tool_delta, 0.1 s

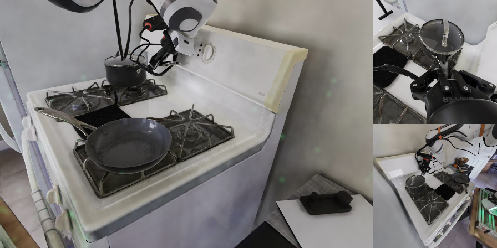R -120 295 899, -57 76 31, 39 -8 92, 21. Camera 423, 2 52 85, 100 -4 0

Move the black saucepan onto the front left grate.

R519500478501501501479
